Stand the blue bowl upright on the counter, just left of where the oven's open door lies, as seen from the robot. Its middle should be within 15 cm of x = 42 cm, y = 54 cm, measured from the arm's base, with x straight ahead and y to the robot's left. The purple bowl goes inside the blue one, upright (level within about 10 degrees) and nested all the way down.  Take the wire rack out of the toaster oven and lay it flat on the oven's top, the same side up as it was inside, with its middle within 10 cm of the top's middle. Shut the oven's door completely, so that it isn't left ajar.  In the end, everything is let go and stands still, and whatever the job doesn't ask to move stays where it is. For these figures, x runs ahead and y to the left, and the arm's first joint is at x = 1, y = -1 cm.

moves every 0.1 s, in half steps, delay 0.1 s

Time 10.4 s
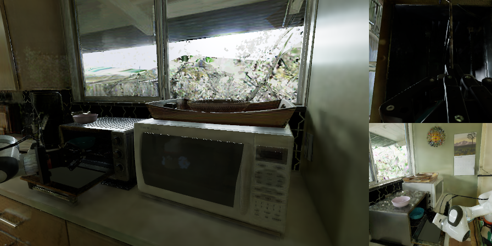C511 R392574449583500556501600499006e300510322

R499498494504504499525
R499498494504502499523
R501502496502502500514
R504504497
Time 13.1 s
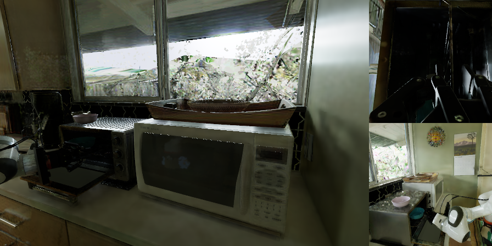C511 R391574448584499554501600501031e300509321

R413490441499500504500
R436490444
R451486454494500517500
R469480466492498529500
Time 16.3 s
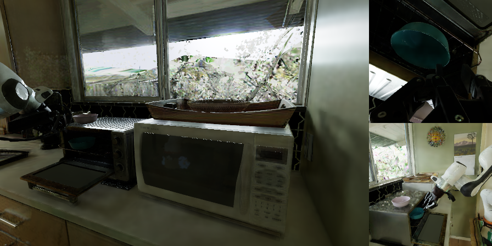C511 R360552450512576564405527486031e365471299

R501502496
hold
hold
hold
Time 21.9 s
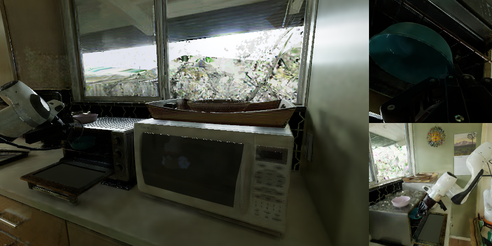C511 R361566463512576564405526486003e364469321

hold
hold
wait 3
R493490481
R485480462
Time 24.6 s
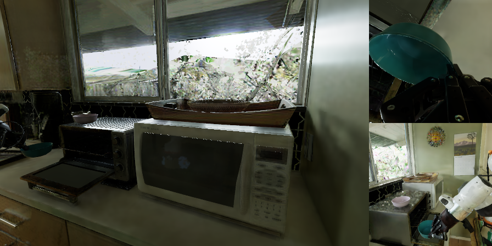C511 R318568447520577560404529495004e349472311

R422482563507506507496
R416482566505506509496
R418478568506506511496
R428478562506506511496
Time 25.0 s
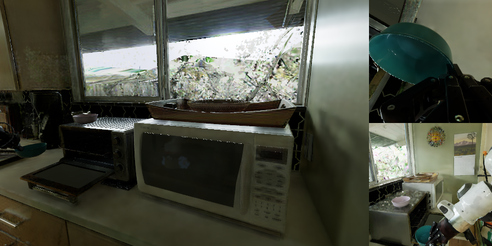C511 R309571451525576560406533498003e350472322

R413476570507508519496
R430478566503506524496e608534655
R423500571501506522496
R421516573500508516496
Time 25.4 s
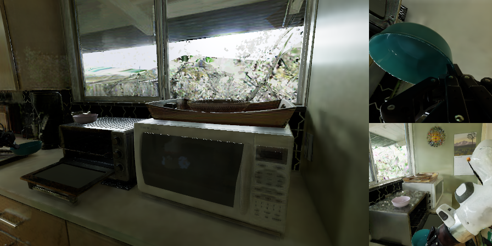C511 R301570455526575560405533501003e363474341

R412522579504510514496
R426516566504508514496
R447534570504506514496
R470548577506506511496
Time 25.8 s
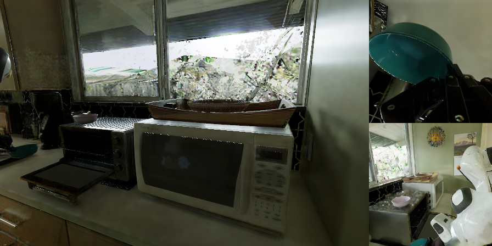C511 R291575459526577558405531502003e367481358

R483558585507508509496
R491570580507506509496
R492572574507506509496
R495564567508506511496e491550556
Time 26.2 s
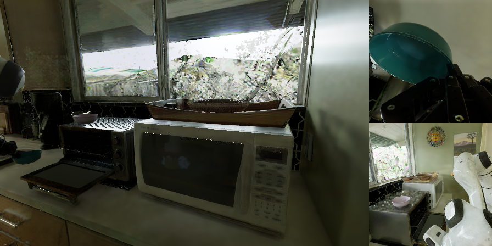C511 R291586465527577558405531503003e366488367

R492552558510506511496e490542544
R487538550510504511496
R480524545512502511496
R479516541512500511496
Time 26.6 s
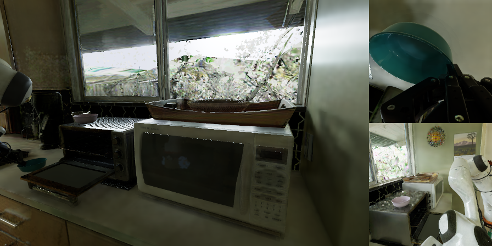C511 R293597468528578556405531504003e365493373

R481512541510500513496
R481508541510502513496
R483506541510502513496
R481504541510502513496
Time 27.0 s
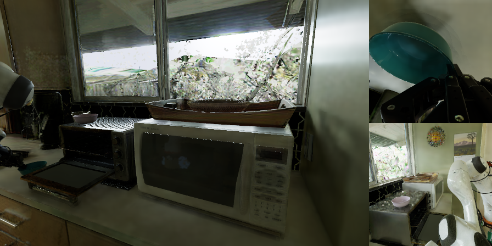C511 R292601468528578556405532504003e365495375

R481504541510500513496
R481506541510500513496
R481502541510500511496
R483498539510502511496
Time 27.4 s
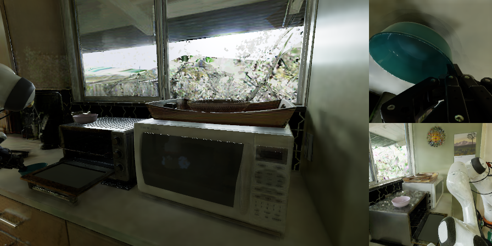C511 R292603468528578557405531504003e364496376

R481492539510502513496
R483492537510502513496
R483492537510502511496
R483494537510502511539
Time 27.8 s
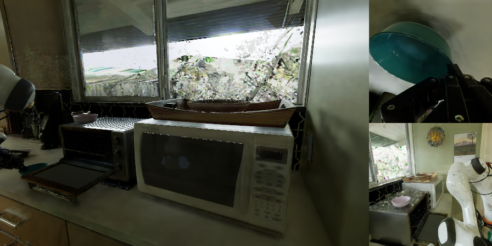C511 R292603469528577557405531504003e364497376

R486494532507500509539
R489496522505500507536
R494498513503500504527
R499498504500500502517
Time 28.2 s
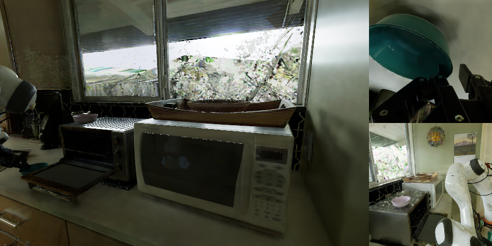C511 R290603473525576560404527506030e364498377

R500498498500500500508
R501498496
R501498496
R501498496
R504498497
R504498497
R504498497
R504498497
R504498497
R504498497
R504498497
R504498497
R504498497
R504498497
R504498497
R504498497
R504498497
R504498497
R504498497
R504498497
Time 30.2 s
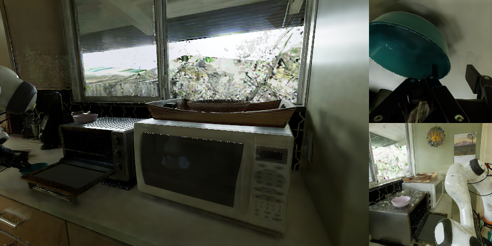C511 R290603473524576560404526506043e364499378

hold
hold
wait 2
R496474488
R491446475
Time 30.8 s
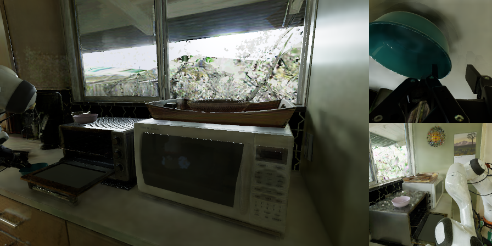C511 R290602473525576560404527506043e364498377

R487412461
R488386453500496498500
R507364459497490496500
R524354467495486497500
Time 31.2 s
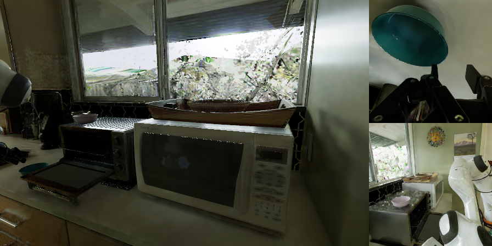C511 R287592469524577559403525507043e365492372

R541350476493484495500
R546350484492480497500e511418375
R547352488492478497500e496422365
R545350490494478497500
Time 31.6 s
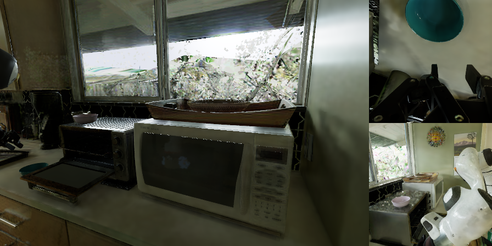C511 R292570465522580556403526501043e367481357

R547348490495478497500
R547350492497478496500
R538388497501482494500
R551388503505484491500
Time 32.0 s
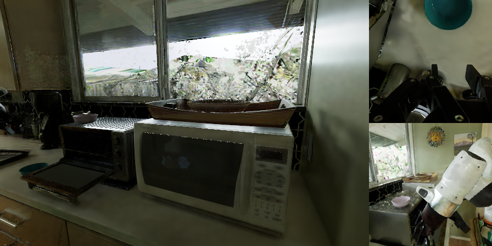C511 R298551463514585551403522490043e363473338

R561384504505482491500
R585378515501480494492
R600376521501478496492
R598404523500480498495
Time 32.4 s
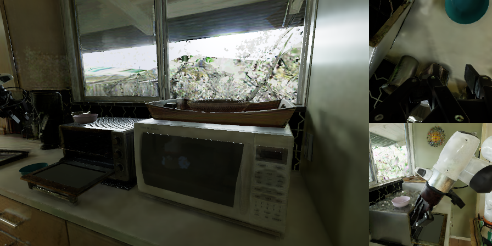C511 R309536463515585551404525485037e353471322

R590434522496482499500
R581458519494482499500
R548480514494486499500
R548488514494486499500
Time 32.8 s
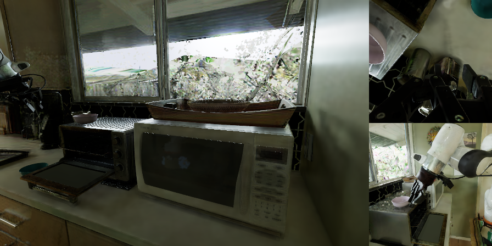C511 R325525466513584552405526481035e353471317

R552492515494486499500
R567494519494486499500
R551496517494488501500
R555498519494488501500
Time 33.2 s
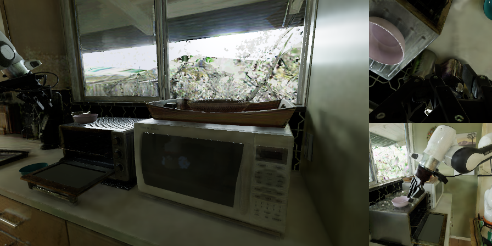C511 R336523468511585551406526478035e355471317

R551500521494486501500
R554500523494486501500
R550502524494488501500
R539504523494488501500
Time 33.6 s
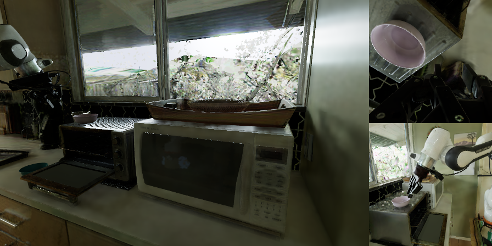C511 R346522469511586550407526476035e356470317

R527506523496488501500
R517504524496488501500
R511504523496488501500
R509504523496488501500
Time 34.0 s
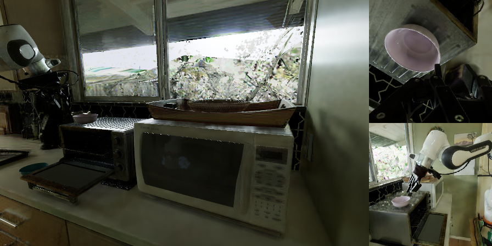C511 R353522470511586550407526474035e358470318

R507502523496488503500
R507502525496490503500
R507502525496490503500
R503502526496490503500
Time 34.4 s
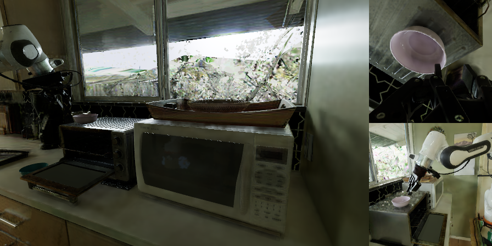C511 R356522471510586549407526473035e358470319

R499500524496490503500
R495500523498490502500
R491500523498490502500
R489500522498490500500
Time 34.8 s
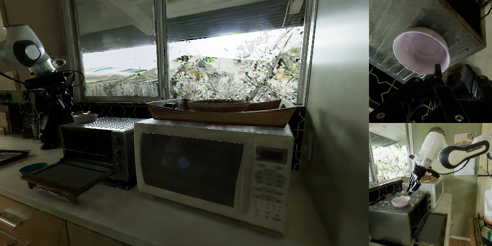C511 R357522471510587549407526473035e359470319

R489500522498490500500
R489500522498490500500
R491500521498492502500
R490502517498494502500
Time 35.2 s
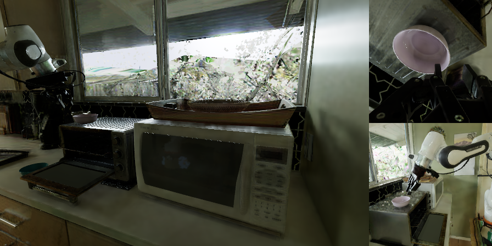C511 R357522472509587549408526471035e359470320

R491502511
R495500505
R498500498
R499498494
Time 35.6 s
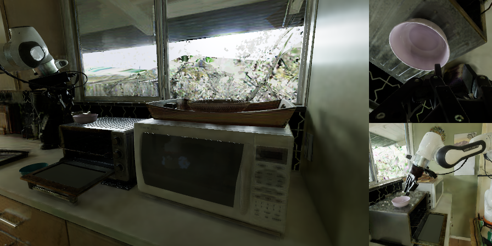C511 R356523474507587549408525469035e361470323

R501498492
R501498494
R503498494
R503498494
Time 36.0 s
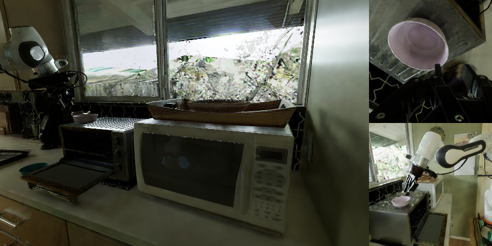C511 R355522474506587549408524468035e361470323

R503498494
R503500495
R503500495
R504502497
R504504497
R504504497
R504504497
R504502497
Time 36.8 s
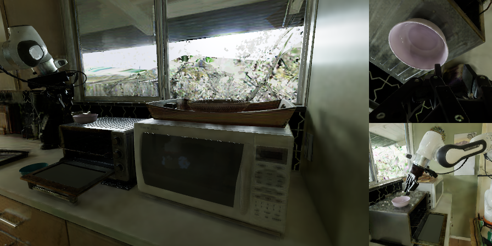C511 R355522474507587548408525468035e361470322

R504502499
hold
hold
hold
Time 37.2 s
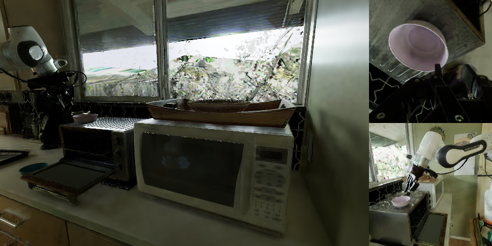C511 R356523473507587548408525468035e360470322

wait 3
R498520514
R497540525
R497538525
R496546533
R497546539
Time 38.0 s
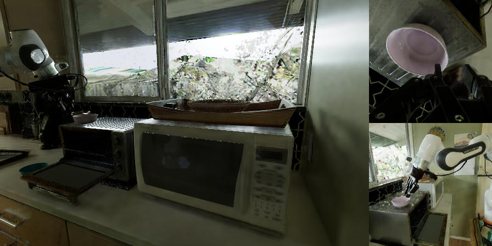C511 R356526474507587548408524469035e361470323

R497542537
R499538536
R499534534
R498528531
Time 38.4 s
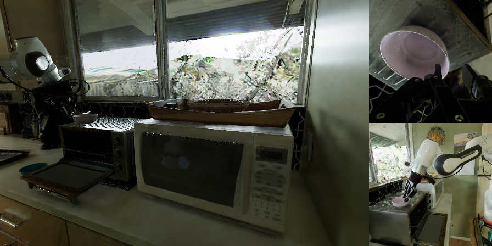C511 R356532477507588548408524469035e363470327

R496524529
R496522527
R495516523
R497516523
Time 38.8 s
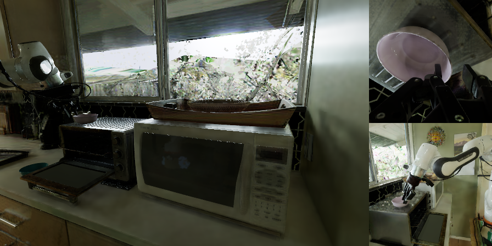C511 R357535479507588548408524469035e364470329

R497516523
R497516523
R495512521
R494510519
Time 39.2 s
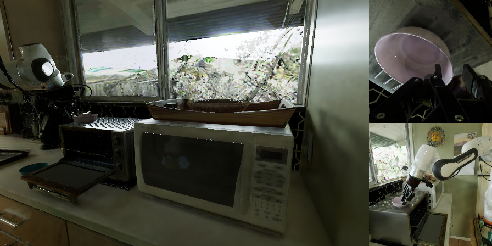C511 R357537480507588548408524469035e365471330

R494506517502500500465
R494504515502500498465
R494502515502500498469
R494502515502498498479
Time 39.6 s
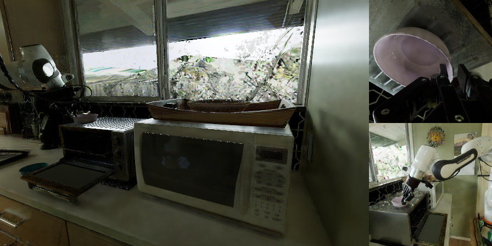C511 R357538480508588548408525470016e365471331

R496502515502498500489
R498502512
R499500510
R499502506
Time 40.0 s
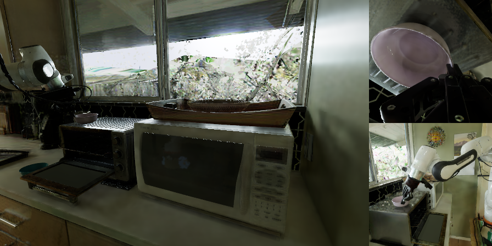C511 R357538482508587549408526469004e365471332

R499502504
hold
hold
hold
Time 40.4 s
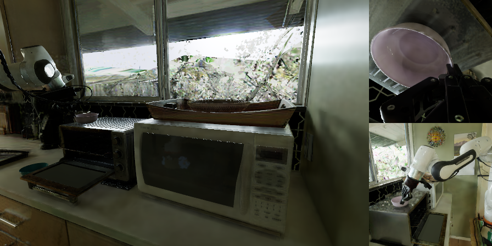C511 R357538483508587549408525469004e366471332

R497502496
R499502496
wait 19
R493474495
R487446494
R459440483498496500496
R435432479500492500496
R424438476500490500496
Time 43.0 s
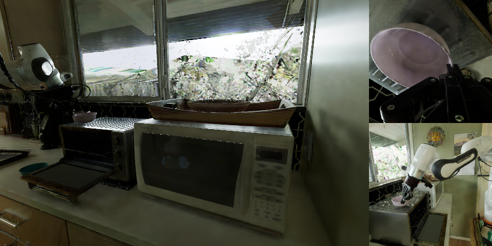C511 R354536481507587548408525469004e365471331

R416450473500486500496
R416462473500486500496
R414470473500484500496
R439476482500488500496
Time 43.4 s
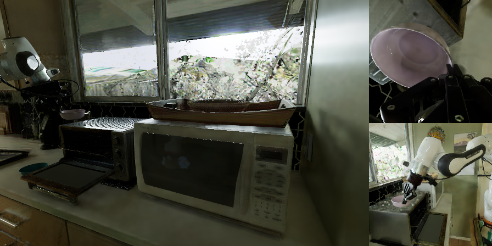C511 R341531476504588548410524464004e362470327

R439480480500488500496
R434480477502486500496
R420480473502484500496
R437480478502486498496
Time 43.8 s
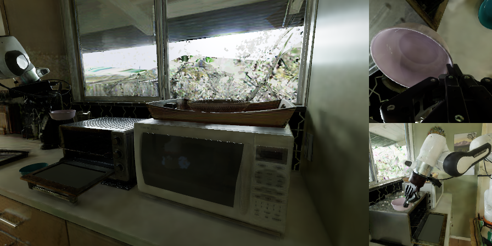C511 R330531472501588548412523459004e360470325

R434478477502486498496
R432478477502486498496
R420480473502486500496
R438480478502488500496
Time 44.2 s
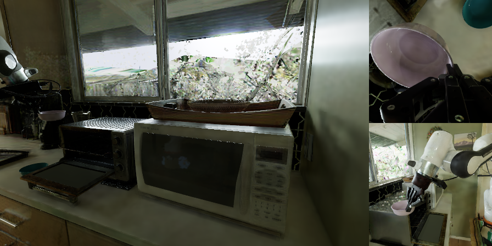C511 R319532468499588548415524453004e359470324

R437488478500488500496
R435496479500488500496
R422504476500486502496
R439500484502490502496
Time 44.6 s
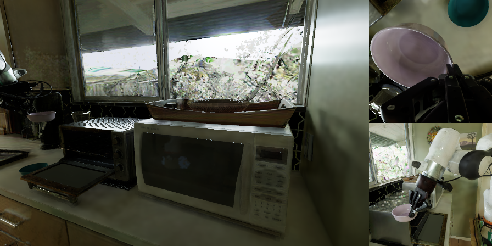C511 R309533464496588547418524448004e357470323

R444516489502490502496
R447530495505490503496
R443546498505488503496
R450562503505488503496
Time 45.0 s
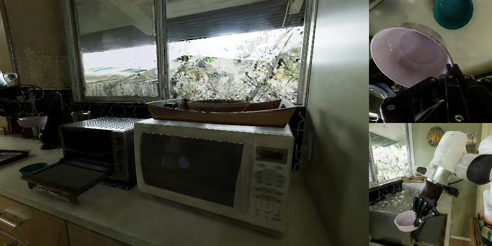C511 R302539459495589545421524443004e357470323

R459572508506488503496
R468576514506488503496
R476550517506492503496
R478550519506492503496
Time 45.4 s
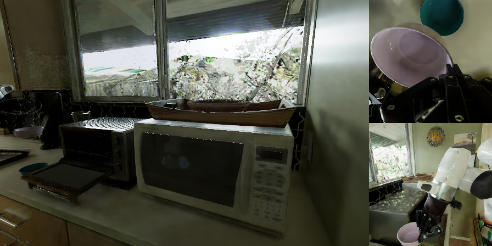C511 R297552457492589544424524439004e357471326

R481552521507492505496
R481564521507492505496
R483546521507494505496
R483550523505494505496
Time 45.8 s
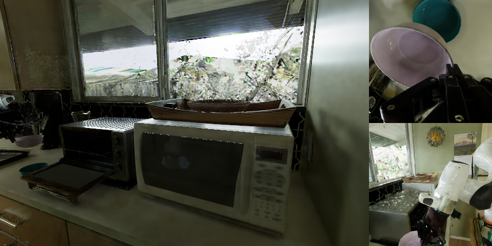C511 R296563456491589544426524437004e359471331

R481548525507492505496
R483550526507492505496
R481548525507494505496
R483540524505494505496
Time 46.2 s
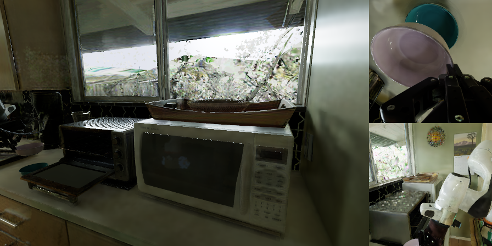C511 R296574456490589544428524435004e362472337

R483528526505496505496
R486518528505496505496
R485510526507496505496
R483504526507496505496
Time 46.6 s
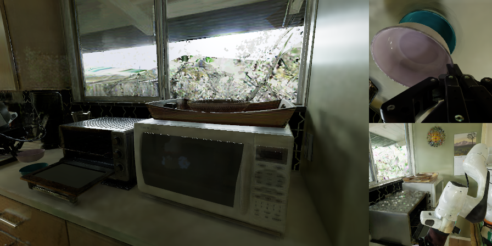C511 R296581456490590543429523434004e365474343

R483502524507496505496
R483502523507496505496
R483502523507498505496
R485500522507498505496
